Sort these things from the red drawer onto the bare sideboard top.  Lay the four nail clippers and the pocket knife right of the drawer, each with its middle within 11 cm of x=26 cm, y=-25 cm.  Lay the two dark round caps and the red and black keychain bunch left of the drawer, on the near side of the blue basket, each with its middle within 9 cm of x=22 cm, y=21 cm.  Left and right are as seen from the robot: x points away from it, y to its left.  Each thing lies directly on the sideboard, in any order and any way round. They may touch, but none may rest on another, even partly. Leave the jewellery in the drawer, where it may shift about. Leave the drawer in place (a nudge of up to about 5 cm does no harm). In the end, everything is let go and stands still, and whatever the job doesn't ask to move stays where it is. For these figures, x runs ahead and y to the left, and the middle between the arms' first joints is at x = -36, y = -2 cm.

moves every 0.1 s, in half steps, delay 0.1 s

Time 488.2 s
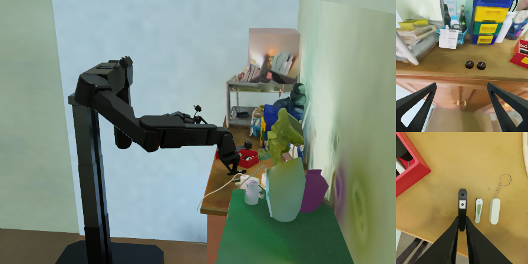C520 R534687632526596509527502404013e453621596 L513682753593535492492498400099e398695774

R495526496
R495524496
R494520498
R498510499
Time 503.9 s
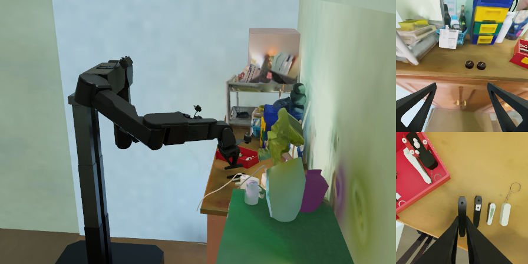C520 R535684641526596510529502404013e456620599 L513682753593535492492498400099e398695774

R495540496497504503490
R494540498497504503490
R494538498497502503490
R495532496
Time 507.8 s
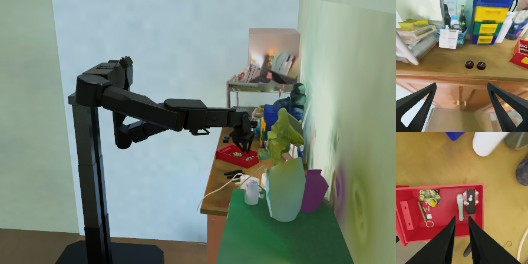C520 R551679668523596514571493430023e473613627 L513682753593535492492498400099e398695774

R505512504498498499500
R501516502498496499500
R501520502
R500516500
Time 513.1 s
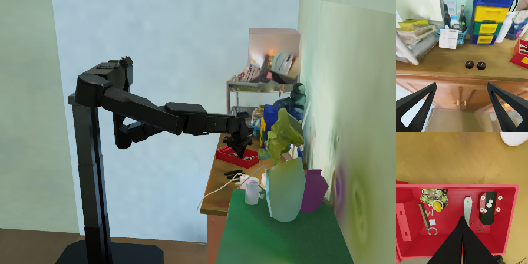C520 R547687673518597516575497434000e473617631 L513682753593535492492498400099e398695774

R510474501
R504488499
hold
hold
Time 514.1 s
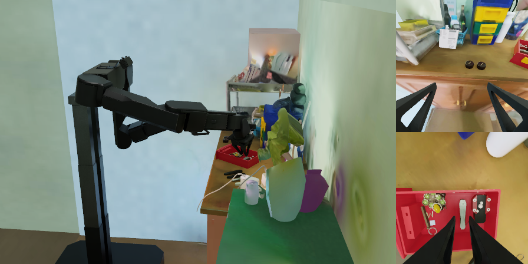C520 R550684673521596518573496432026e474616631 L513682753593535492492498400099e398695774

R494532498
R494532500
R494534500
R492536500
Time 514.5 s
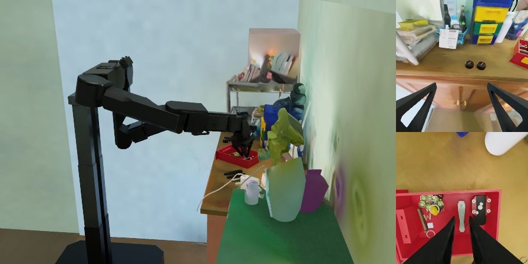C520 R551686673522596518572497431026e474617632 L513682753593535492492498400099e398695774

R490532497
R490526497
R493522496
R492522498
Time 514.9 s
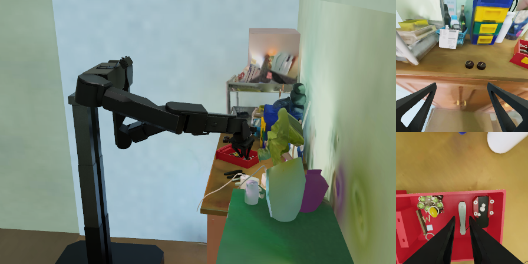C520 R551687673521596519572498431026e474618632 L513682753593535492492498400099e398695774

R492522498
R493522496
R494518498
R498510499
hold
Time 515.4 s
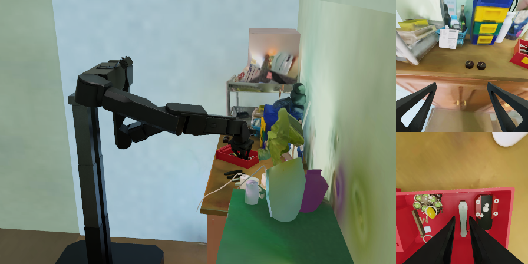C520 R550690673520596517572497431026e474619632 L513682753593535492492498400099e398695774

hold
hold
hold
R501500498500500500480
R501500498500500500480
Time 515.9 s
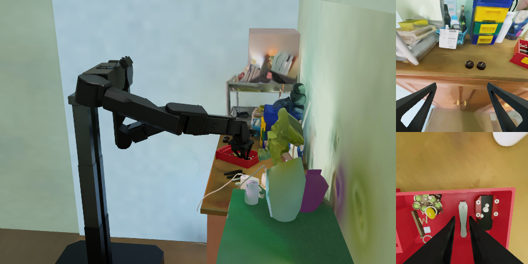C520 R550690673520596517572497431021e474619633 L513682753593535492492498400099e398695774

R501500498500502500491
R501500498500502500495
R500496500500500500495
R500492500500500500494
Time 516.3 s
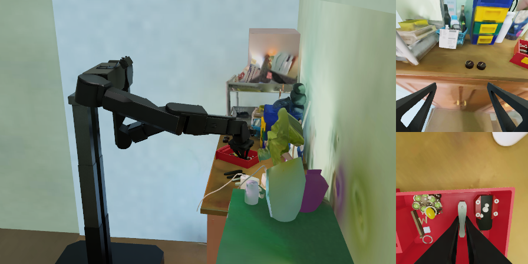C520 R550690673520596517572497431013e474619633 L513682753593535492492498400099e398695774

R500464500
R500438500
R503414505
R511392503504498495490
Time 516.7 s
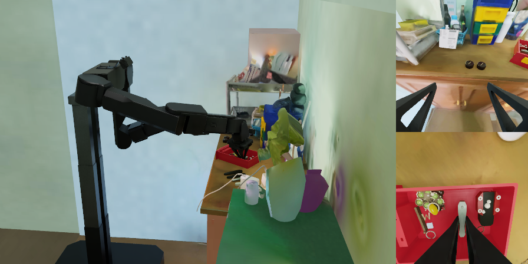C520 R548687672517597515572497431013e474618631 L513682753593535492492498400099e398695774

R511416505504498493490
R508454507504498493490
R501482504
R502484501
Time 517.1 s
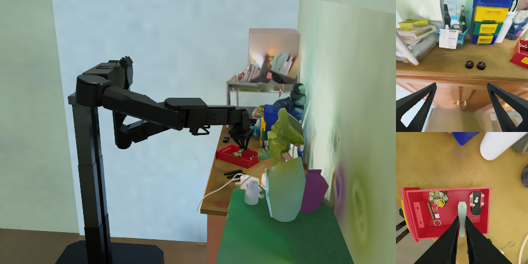C520 R550677672520597515572496431013e473613629 L513682753593535492492498400099e398695774

R500486500
R500486500
R502488501
R501490502
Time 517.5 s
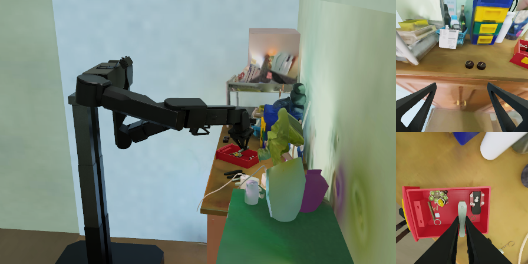C520 R549676672520597515572496431013e473613628 L513682753593535492492498400099e398695774

R503490503
R503492503
R502492501
R502494499
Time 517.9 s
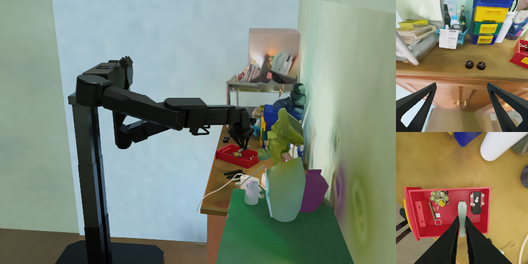C520 R549676673520597516572496431013e473612628 L513682753593535492492498400099e398695774

hold
hold
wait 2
R483500474499514502490
R465502450499530502490
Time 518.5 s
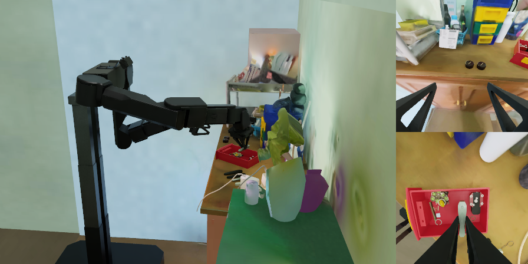C520 R550675672521597515570496429013e472612626 L513682753593535492492498400099e398695774

R461506457502518501490
R453514467501514502490
R447524474501524504490
R452522488503512503490
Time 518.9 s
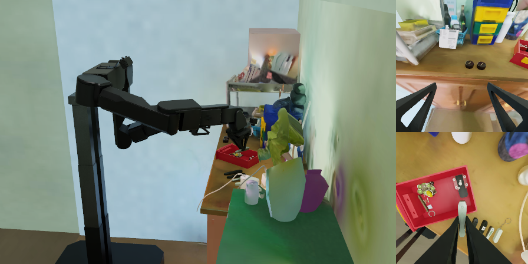C520 R545672660525596510553495415013e467612614 L513682753593535492492498400099e398695774

R451524469501516502490
R451522456501530502490
R457522475501516504490
R465542485501510504490
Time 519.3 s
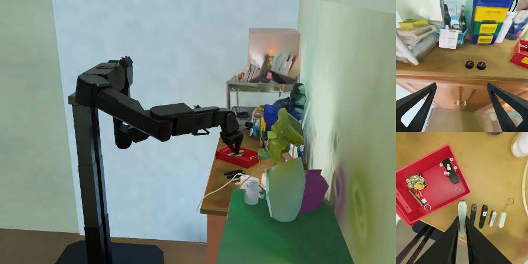C520 R538673651527596507537496407013e461615605 L513682753593535492492498400099e398695774

R472552489499514502490
R470552495499506504490
R481550492499504504490
R493546496
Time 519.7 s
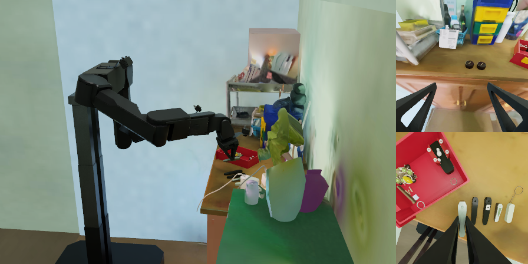C520 R534679649526596506529498404013e459618602 L513682753593535492492498400099e398695774

R491550502e503516509
R490548499497502503490e503516509
R493540496496504505490
R494538498499504504490
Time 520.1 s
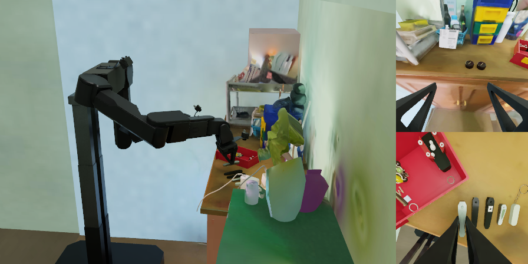C520 R534683648528596505528497404013e458620602 L513682753593535492492498400099e398695774

R493540502
R492542506
R494540505498502506490
R494534505
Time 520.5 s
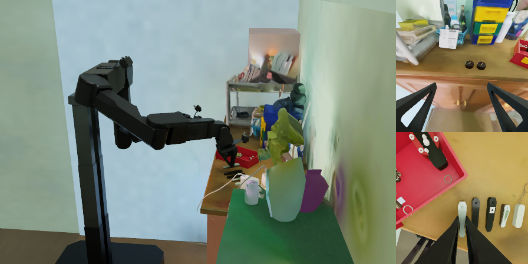C520 R534686648528596505527497404013e458621602 L513682753593535492492498400099e398695774

R493528504
R491526502
R493524502
R493524502
R493524502
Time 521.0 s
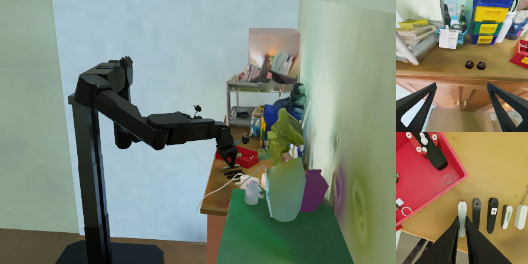C520 R534687648527596505526497403013e459622603 L513682753593535492492498400099e398695774

R493520502
R497510503
hold
hold
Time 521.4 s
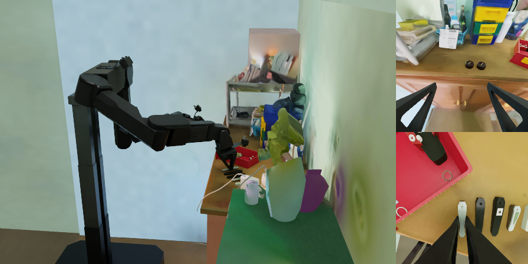C520 R533690649525597504526497403013e459623604 L513682753593535492492498400099e398695774

hold
R500500500500500500514
R500500500500500500511
R500500500500500500509
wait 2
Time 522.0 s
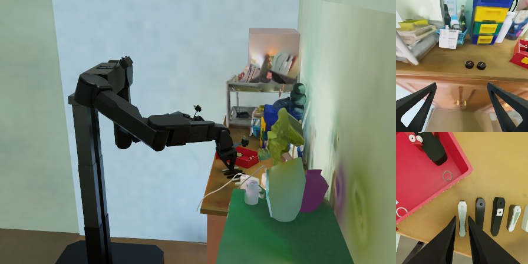C520 R533690649525597504526497403022e459623604 L513682753593535492492498400099e398695774

hold
R500460500499496498500
R500418500499494498500
R517404511498486493500
R539404518497480489500
R550444529495476490500
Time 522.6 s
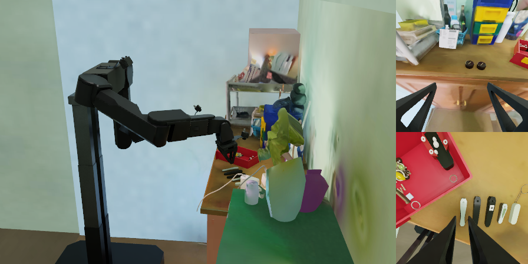C520 R533682649525597504530496405022e459619603 L513682753593535492492498400099e398695774

R562472535493472489500
R568484537491470489500
R569484527490476491500
R550480507493490494500
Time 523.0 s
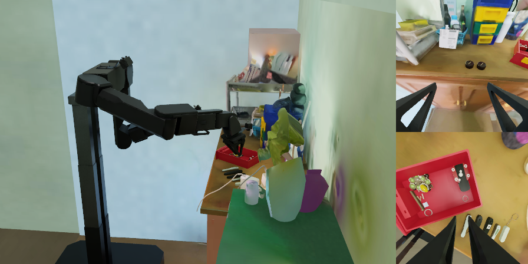C520 R543678659529595508554491416022e466615612 L513682753593535492492498400099e398695774

R545480503494490492500
R541482508494484492500
R544482505493488494500
R536480511496490493500
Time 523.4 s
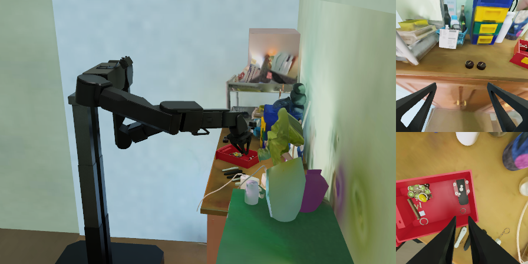C520 R550678663530595509563487423022e470613620 L513682753593535492492498400099e398695774

R529488500496494493500
R521496494495496494500
R519498493495498496500
R515498500497494497500
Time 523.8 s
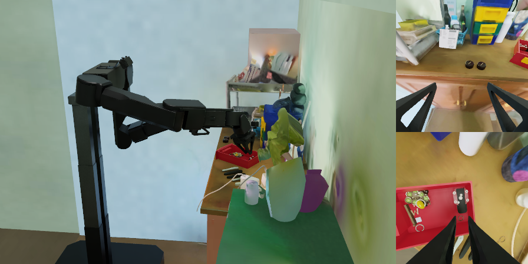C520 R554678665532594509566484427022e472612625 L513682753593535492492498400099e398695774

R514498502497494497500
R514500496497496497500
R513502498497496497500
R511498497
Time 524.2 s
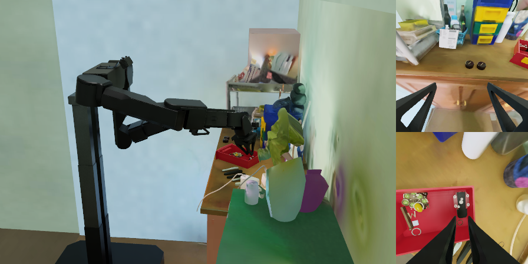C520 R556680666533594510570483430022e473613628 L513682753593535492492498400099e398695774

R507492496
R506490495
R506490495
R506490495
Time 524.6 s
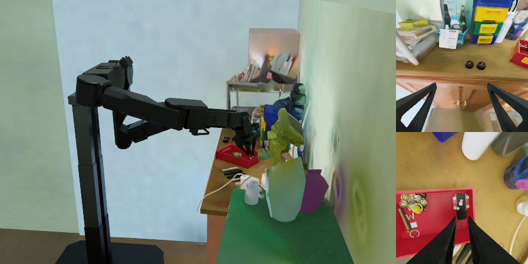C520 R556681666533594509570482431022e474613630 L513682753593535492492498400099e398695774

R504490495
R503494497
R502494499
R502494499
R502494499
R502494499
R502494499
R501496498
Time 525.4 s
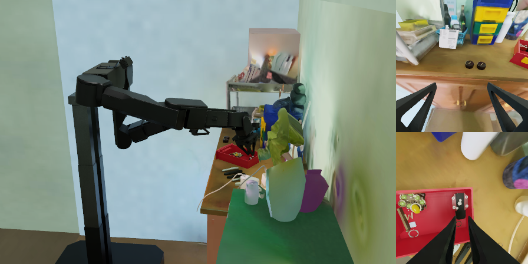C520 R557680666533594509570482431022e474612630 L513682753593535492492498400099e398695774

hold
hold
hold
R500514500501500498478
R501524498501498498478
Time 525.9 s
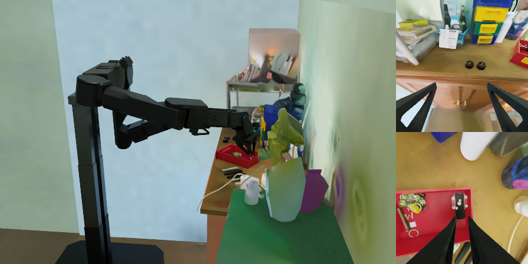C520 R557680666534594509570481431016e474612630 L513682753593535492492498400099e398695774

R497534497499498502490
R496534493
R495538494
R491536502
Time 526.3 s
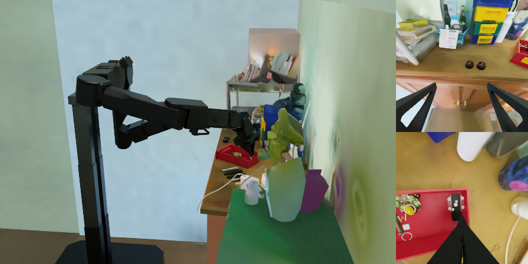C520 R559681664536593509570479432000e474612630 L513682753593535492492498400099e398695774

R491536503
R491536502
R491538502
R491536502
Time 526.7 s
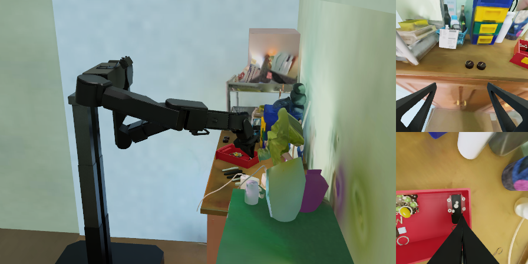C520 R559684664536593509570479432000e474614631 L513682753593535492492498400099e398695774

R491528503
R491522502
R491522502
R491520502
R491520502
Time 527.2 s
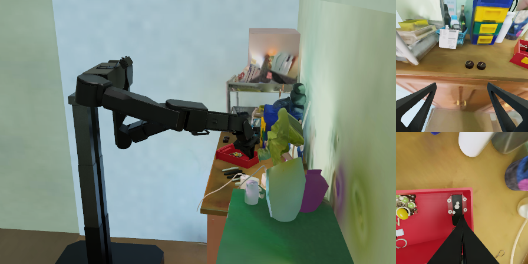C520 R558685665536593509570479432000e474615632 L513682753593535492492498400099e398695774

R493518502
R498510501
R498508501
R496508501
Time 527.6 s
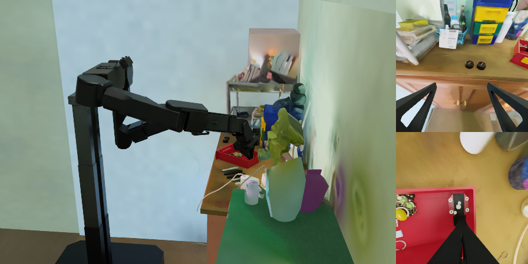C520 R558687665535593509570480432000e474615632 L513682753593535492492498400099e398695774

R496508501
R496508501
R496506501
R496506501
R496506501
R496506501
R496506501
R496506501
R491506503
R485508508
R479508515
R476508516501494502500
